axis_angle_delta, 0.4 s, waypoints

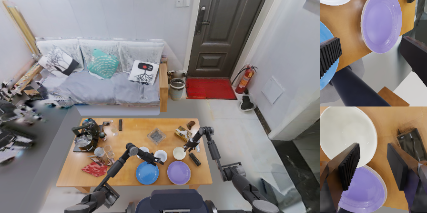R 575 -221 118, 0 19 -98, 0 -98 -19, 37. L 437 33 157, -11 -65 -75, -14 -74 66, 73. Camera -50 61 1423, 67 -3 -74, -2 -100 2

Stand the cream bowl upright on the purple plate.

right position: 0.6 0.7 -5.6; rotation: 0.31 -0.95 0.02 0.3
left position: -0.2 -0.1 -0.2; rotation: -0.19 -0.06 0.98 0.1; gripper: 7.4
